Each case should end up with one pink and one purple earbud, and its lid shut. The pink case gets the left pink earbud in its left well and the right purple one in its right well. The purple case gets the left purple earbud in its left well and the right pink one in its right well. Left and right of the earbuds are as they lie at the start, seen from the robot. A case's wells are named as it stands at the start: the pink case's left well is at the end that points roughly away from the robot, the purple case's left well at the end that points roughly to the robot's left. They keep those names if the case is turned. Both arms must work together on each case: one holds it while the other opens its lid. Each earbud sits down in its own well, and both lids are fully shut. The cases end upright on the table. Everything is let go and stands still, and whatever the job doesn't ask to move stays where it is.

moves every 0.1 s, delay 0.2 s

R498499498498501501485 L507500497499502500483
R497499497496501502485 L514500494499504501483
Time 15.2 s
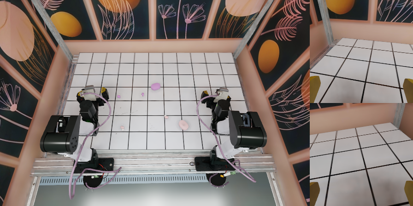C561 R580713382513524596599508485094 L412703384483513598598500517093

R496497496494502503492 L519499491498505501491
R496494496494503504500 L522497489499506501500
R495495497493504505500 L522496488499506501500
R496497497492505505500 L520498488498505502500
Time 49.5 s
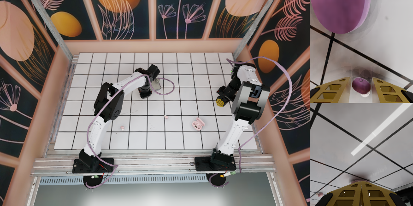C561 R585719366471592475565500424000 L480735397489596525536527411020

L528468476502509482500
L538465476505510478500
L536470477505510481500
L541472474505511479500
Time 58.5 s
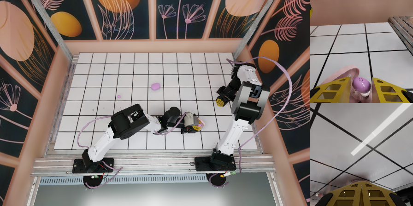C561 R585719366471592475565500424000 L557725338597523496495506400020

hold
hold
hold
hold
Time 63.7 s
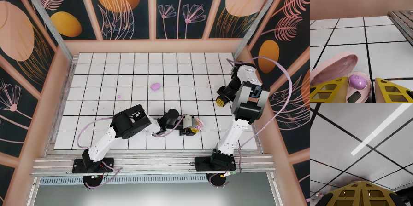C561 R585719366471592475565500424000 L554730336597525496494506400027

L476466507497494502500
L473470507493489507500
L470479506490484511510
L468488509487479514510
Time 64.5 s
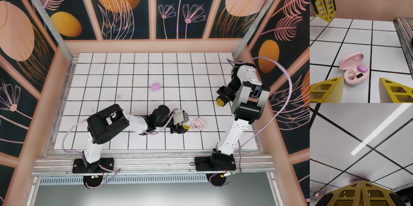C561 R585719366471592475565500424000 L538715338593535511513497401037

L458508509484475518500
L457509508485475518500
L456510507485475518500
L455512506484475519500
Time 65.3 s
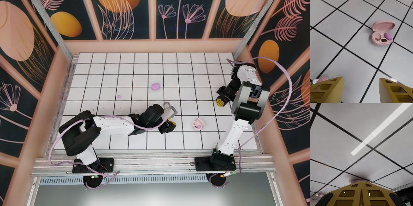C561 R585719366471592475565500424000 L517715341569565531553483417037

L455502506487475517500
L456498508488475517500
L455496509488474517500
L453496509489474517500
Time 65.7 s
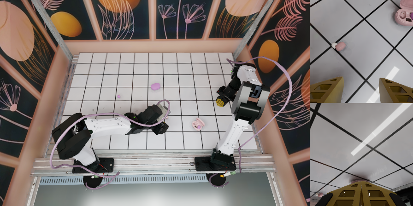C561 R585719366471592475565500424000 L505719340551580532570483431037

L452497507489474517500
L450497505489475517500
L451497505489475517500
L450497504489475518500
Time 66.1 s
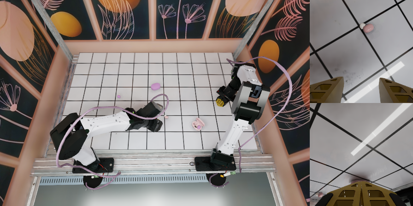C561 R585719366471592475565500424000 L494720342533589531585487449037

L450498503488475518500
L450500502488476520500
L449504500487476521500
L448507498486476522500
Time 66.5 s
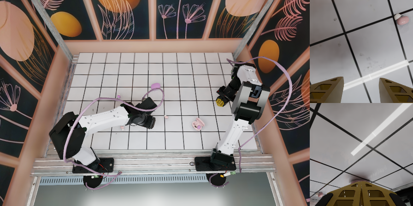C561 R585719366471592475565500424000 L483719344516595526595492469037

L447508497486476522500
L446507497486477522500
L449506496487478522500
L452505495487480521500
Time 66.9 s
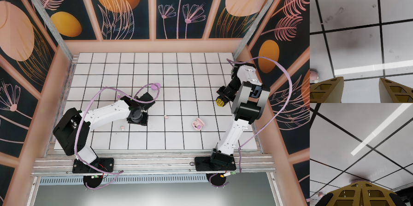C561 R585719366471592475565500424000 L472722345499599515599503489037

L460502495489484519500
L465502494491487516500
L469501494493490514500
L471502494494492513500
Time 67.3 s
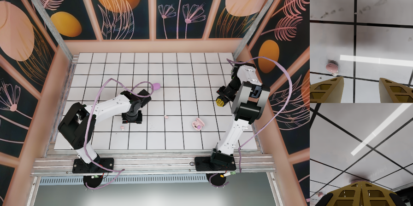C561 R585719366471592475565500424000 L464725345487599504599513504037

L472502494494493513500
L473503492494493513500
L473504491493494514500
L472504491493494514500
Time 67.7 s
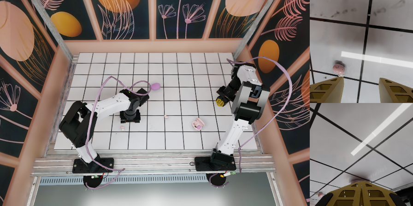C561 R585719366471592475565500424000 L461727346484599502598515509037

L471505490493494514500
L473502490494495513500
L476500489494496512500
L477500488494497512500
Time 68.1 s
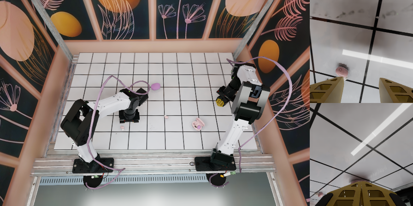C561 R585719366471592475565500424000 L459728347482598501598517512037

L477500488494497512500
L478500488494497512500
L478500488494497512500
L480500488494498510500
L484498490495498508500
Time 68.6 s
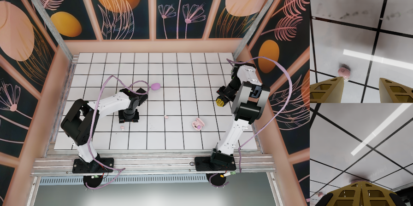C561 R585719366471592475565500424000 L457728346479598499597521513037

L489498492496499505500
L493498493497500504500
L497499496
L499499498
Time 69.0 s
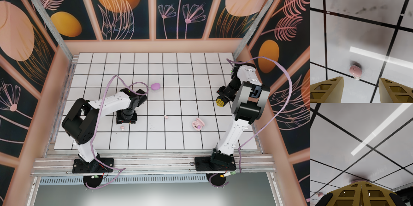C561 R585719366471592475565500424000 L454728345473596496595527514037

hold
hold
L502500501
L502500501
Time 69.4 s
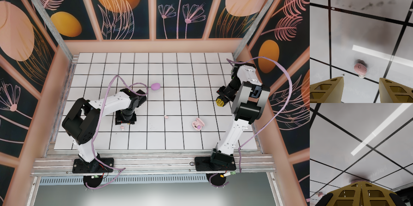C561 R585719366471592475565500424000 L453728344471596495595529513037

L502500501
L502500501
L502500501
L502500501
L502500501
L499506498500498499500
L496511496500497498500
L495514495500496498500
L495515496500496498500
L499513500502497497500
L501512501502497497500
L500512501501498497500
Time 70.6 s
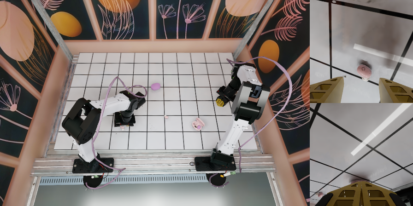C561 R585719366471592475565500424000 L451731342471595493594530515037

L500512501501498497500
L499512501
L499511500
L500510500
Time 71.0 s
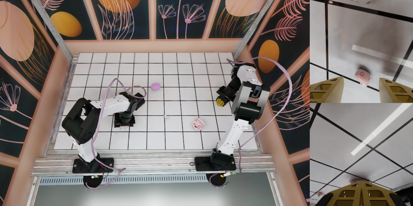C561 R585719366471592475565500424000 L450734342471596494594529516037

L500509500
L500508500
L500507500
L500506499
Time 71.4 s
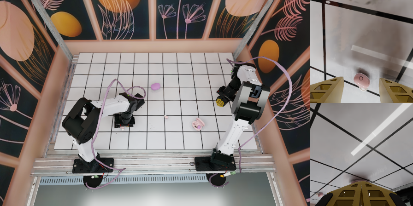C561 R585719366471592475565500424000 L450735342472596494594529516037

L500505499
L500504499
L501503499
L501502499
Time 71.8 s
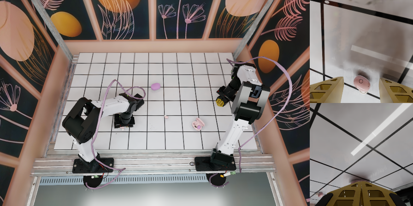C561 R585719366471592475565500424000 L450736342472596494594528517037

hold
hold
hold
hold
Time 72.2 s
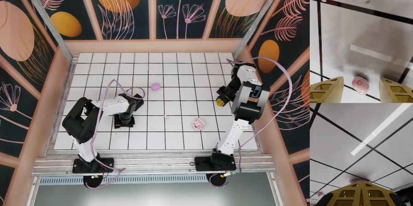C561 R585719366471592475565500424000 L450736342473596494595527517037

hold
L500499500500500501495
L500499500500500501495
L500499500500500501494
L500499500500500501494
L500499500500500501494
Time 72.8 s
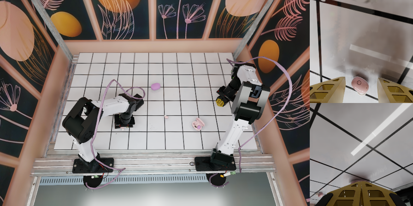C561 R585719366471592475565500424000 L450737342473596494595527517031

L500499500500500500494
L500499500500500500494
L500498500500500500494
L500499500500500500494
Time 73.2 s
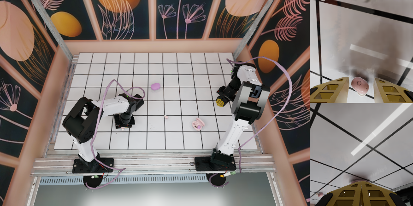C561 R585719366471592475565500424000 L450737342473596494595527517022

L500499500500500500494
L500498500500500500494
L500499501500500500495
L500499500500500500507
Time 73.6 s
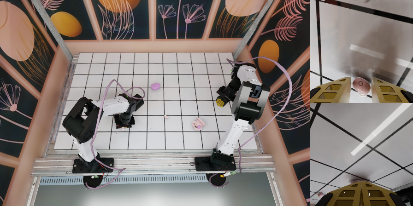C561 R585719366471592475565500424000 L450737342473596494595527517019

hold
hold
hold
hold
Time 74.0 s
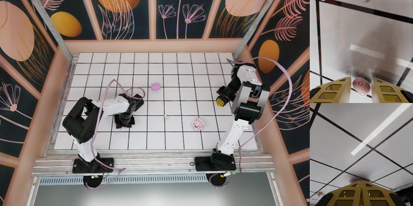C561 R585719366471592475565500424000 L450737342473596493595528517019

L500490500
L500481501
L509476502503507496500
L518474504507514492500
L525475504509519489500
L531478504510523487500
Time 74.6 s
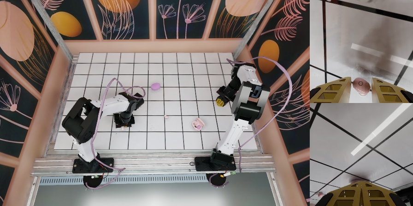C561 R585719366471592475565500424000 L450734342473596494595527516019

L534483506510524486500
L537487508511524485500
L539489509512525484500
L540490508512525483500
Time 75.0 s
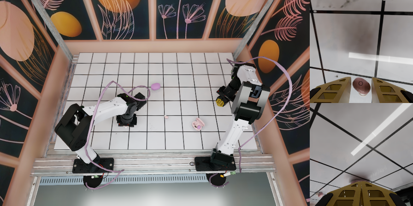C561 R585719366471592475565500424000 L458727342483598506598517495019

L540491507512525483500
L542491508512525482500
L544490509512526482500
L546489509513526481500
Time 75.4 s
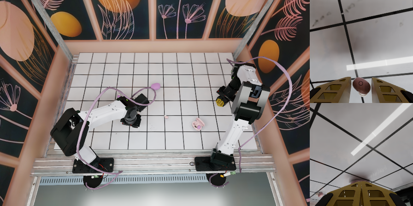C561 R585719366471592475565500424000 L467725343496599516596508473019

L547488509513526481500
L547487508513526480500
L548486509514527479500
L549485508514527479500
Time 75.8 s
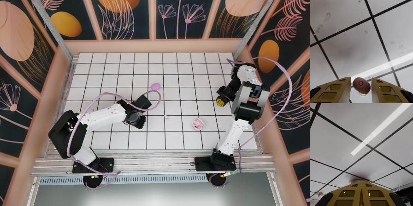C561 R585719366471592475565500424000 L476724344512597521588500452019

L551484508514527479500
L552482508515528478500
L552482507515528478500
L551484506514528478500
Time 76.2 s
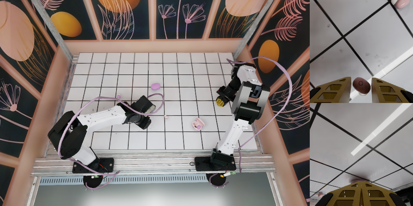C561 R585719366471592475565500424000 L486723345529593524574494433019

L552485505514528478500
L552486504514528479500
L551488503513528479500
L550487503513529479500
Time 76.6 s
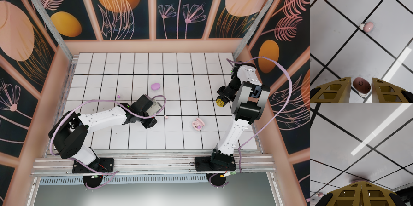C561 R585719366471592475565500424000 L496721346547585523556491417019

L551485503514529478500
L551482504514529477500
L553478505515528476500
L554474506516528475500
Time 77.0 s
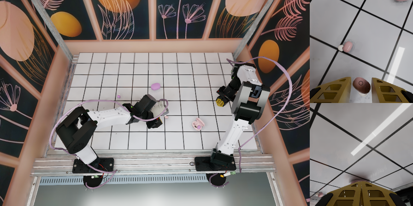C561 R585719366471592475565500424000 L505723345560579513533490406019

L556469507517529474500
L555468507517529474500
L554470506517529474500
L551472504516529474500
